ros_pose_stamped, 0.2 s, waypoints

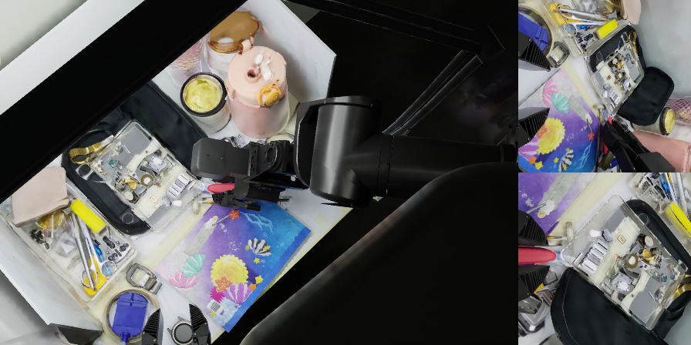R 342 -73 27, 35 35 -87, 71 -71 0, 21. L 230 111 95, 65 -44 -62, -56 -83 0, 41. Camera 144 26 1007, 17 -16 -97, -68 -74 0
right_pose: {position: {x: 0.3419, y: -0.0734, z: 0.0274}, orientation: {x: -0.893, y: -0.369, z: -0.237, w: 0.100}}
right_gripper: {position: 0.0214}
left_pose: {position: {x: 0.2297, y: 0.1110, z: 0.0951}, orientation: {x: 0.861, y: -0.262, z: 0.418, w: 0.127}}
left_gripper: {position: 0.0414}

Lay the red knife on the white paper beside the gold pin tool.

right_pose: {position: {x: 0.3412, y: -0.0729, z: 0.0275}, orientation: {x: -0.893, y: -0.369, z: -0.238, w: 0.100}}
right_gripper: {position: 0.0000}
left_pose: {position: {x: 0.2299, y: 0.1110, z: 0.0951}, orientation: {x: 0.861, y: -0.262, z: 0.418, w: 0.127}}
left_gripper: {position: 0.0420}
